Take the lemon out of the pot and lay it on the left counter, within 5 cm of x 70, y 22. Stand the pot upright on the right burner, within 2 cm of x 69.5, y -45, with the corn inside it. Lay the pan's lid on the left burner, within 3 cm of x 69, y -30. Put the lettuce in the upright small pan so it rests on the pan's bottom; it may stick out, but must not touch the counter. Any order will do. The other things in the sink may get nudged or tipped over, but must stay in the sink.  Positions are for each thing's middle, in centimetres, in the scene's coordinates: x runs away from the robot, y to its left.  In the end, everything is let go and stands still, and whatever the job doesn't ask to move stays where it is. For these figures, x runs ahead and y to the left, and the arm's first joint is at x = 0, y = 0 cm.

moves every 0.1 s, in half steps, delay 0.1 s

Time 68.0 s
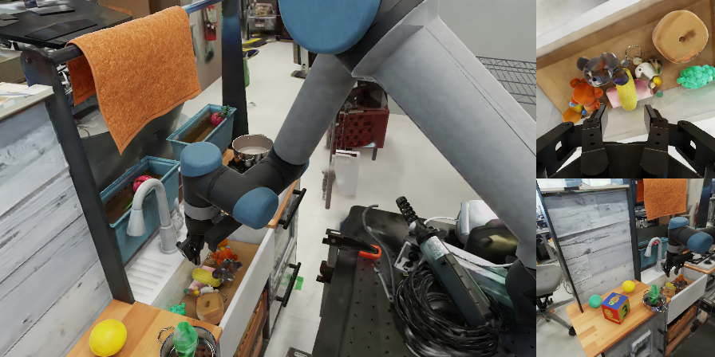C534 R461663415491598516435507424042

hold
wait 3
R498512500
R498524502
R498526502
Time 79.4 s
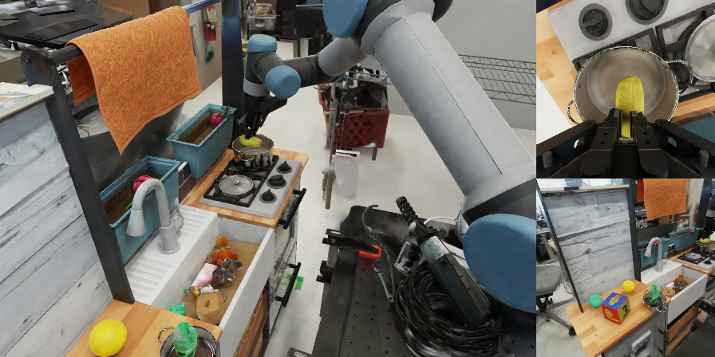C534 R486640515487598512437501423008

R500550498
R500552498
R500548498
R502550498
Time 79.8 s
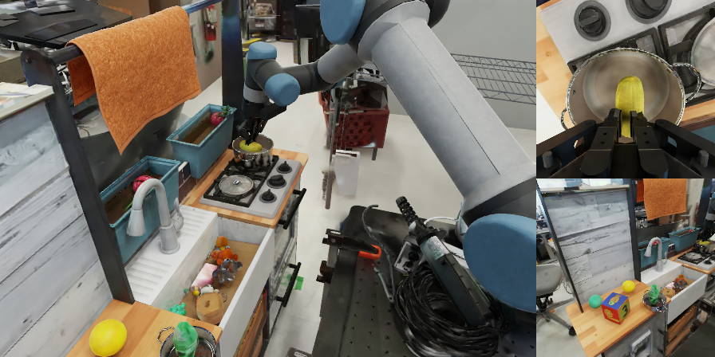C534 R486644515487598512437501423008

R502552498
R502548496
R502538498
R502528498
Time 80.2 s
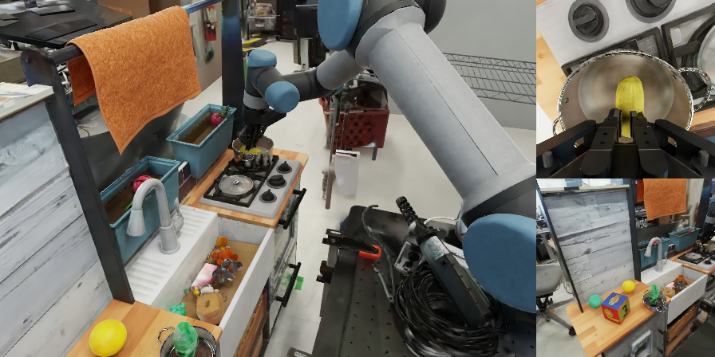C534 R486650515487598512437501423008

R502520498
R502516498
R502512498498500500525
R502510498498500500525
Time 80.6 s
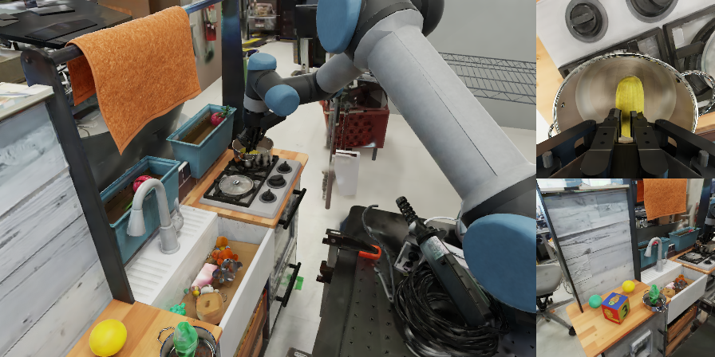C534 R486651515487598512437501423008

R500506498498500500525
R500504498498500500525
R506464494500500500521
R512424490500500500506
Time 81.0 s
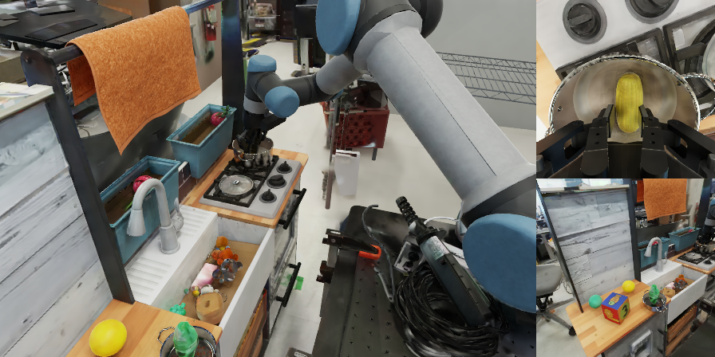C534 R486653514487599511437500423027

R516386484500500500540
R520360478500502500540
R524350460500502500540
R528350444500502502540
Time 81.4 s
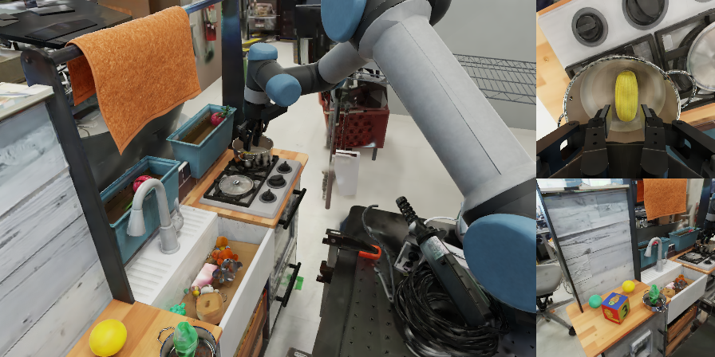C534 R487643512487599511437500422038

R530352430502502502540
R532354420502500502529
R524388436502500500515
R516422454500500500511
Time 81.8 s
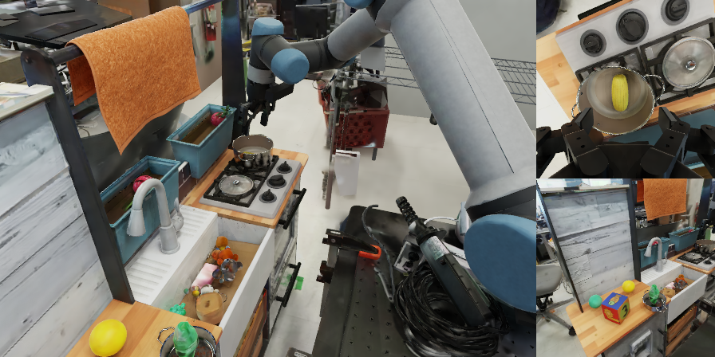C534 R490626505487599511436500423076

R510452470500500500507
R504472484
R502482490
R500486494
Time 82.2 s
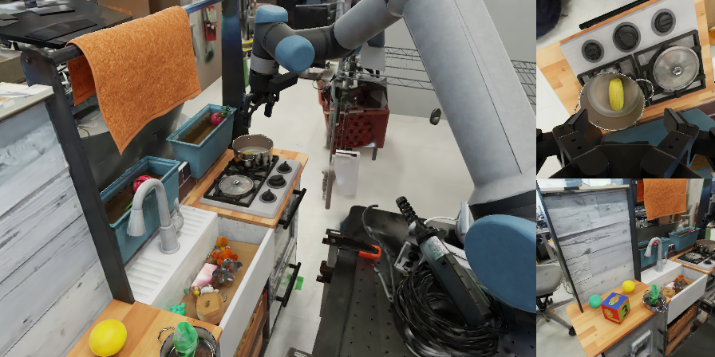C534 R491620501487599511436500423085

R500490496
R500492496
R500496498
hold
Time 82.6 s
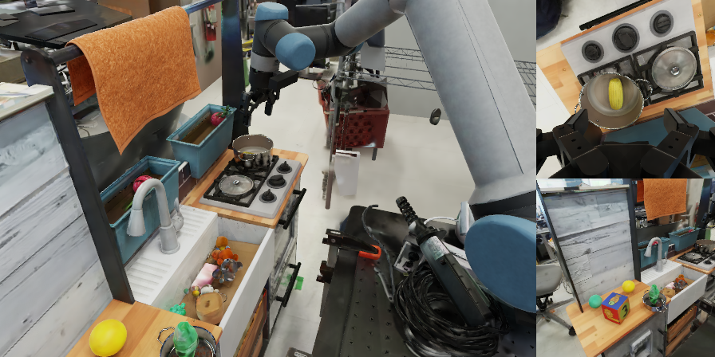C534 R492618500487599511436500423085

hold
hold
hold
hold
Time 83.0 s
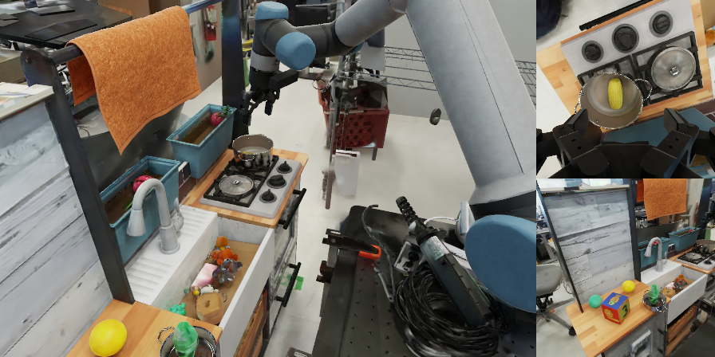C534 R492618500487599511436500423085

hold
hold
hold
hold
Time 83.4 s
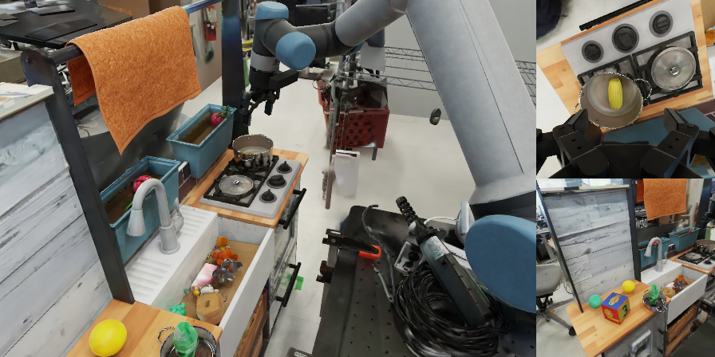C534 R492618500487599511436500423085

hold
hold
hold
hold
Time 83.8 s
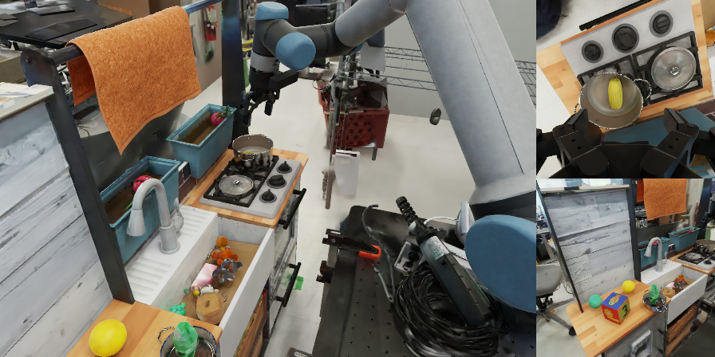C534 R492618500487599511436500423085

done
